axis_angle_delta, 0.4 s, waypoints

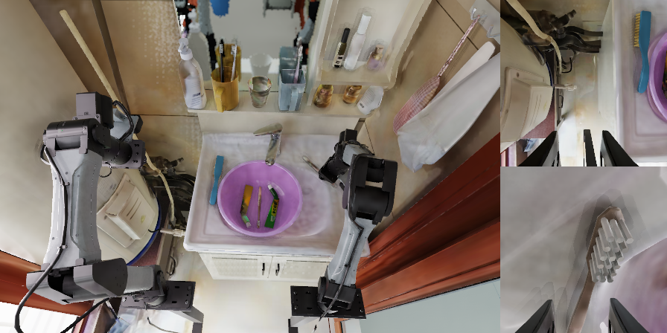R 454 -300 12, 29 16 -94, -78 62 -14, 36. L 280 285 318, 46 0 -89, 0 -100 0, 29. Camera -121 -35 873, 57 3 -82, 4 -100 -1

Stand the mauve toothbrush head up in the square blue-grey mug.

right position: 0.0 -0.1 -0.8; rotation: -0.93 0.36 0.11 1.4; gripper: 3.5
left position: 0.0 0.0 0.0; gripper: 2.9
